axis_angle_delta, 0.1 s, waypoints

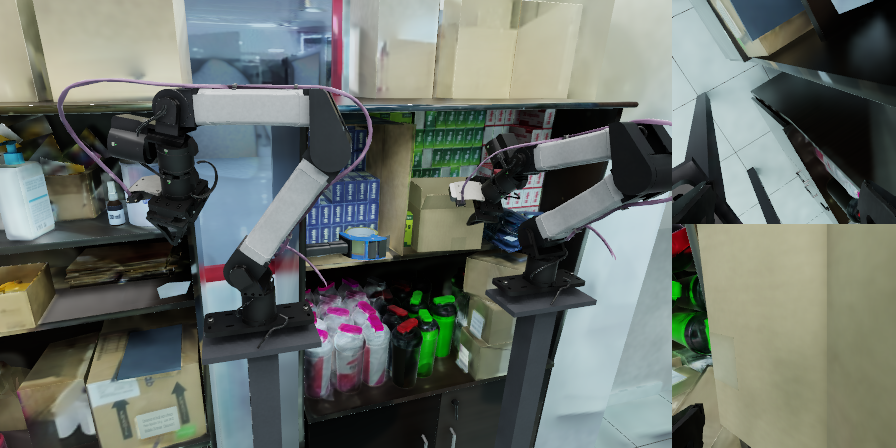R 248 -273 134, 72 15 -68, 69 -12 71, 72. L 104 438 191, 39 6 -92, 84 -43 33, 62. Camera -695 352 460, 91 -25 -33, -26 -97 1

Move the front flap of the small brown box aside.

right position: 1.2 0.3 2.1; rotation: 0.04 -0.52 0.86 4.4; gripper: 5.4
left position: 0.0 0.1 0.0; rotation: 0.10 -0.14 0.99 0.7; gripper: 6.0
